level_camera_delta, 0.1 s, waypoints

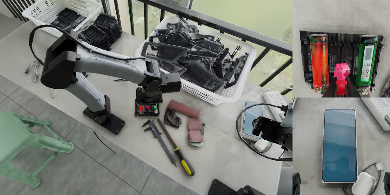R 440 559 176, 21 79 57, 94 1 -35, 95. L 5 633 310, -4 99 12, 100 3 7, 9. Camera 695, -1 88 47, 100 1 0

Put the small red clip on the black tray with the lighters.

R500499501500500499501 L500498503501499500491
